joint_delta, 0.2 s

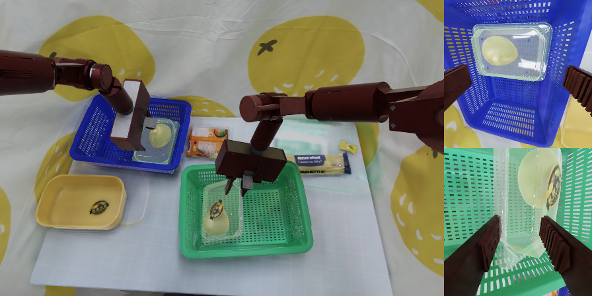R joints 32 107 -54 -77 2 -51 27, 395 -38 118, -30 28 -91, -5 95 31, 39. L joints 137 -91 -95 -88 4 -32 -93, 536 233 176, 22 -2 -98, -97 7 -22, 92. Camera 64 -19 890, 52 3 -86, 6 -100 0

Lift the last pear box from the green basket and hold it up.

R500500500500500500500461 L506500501502500497501500
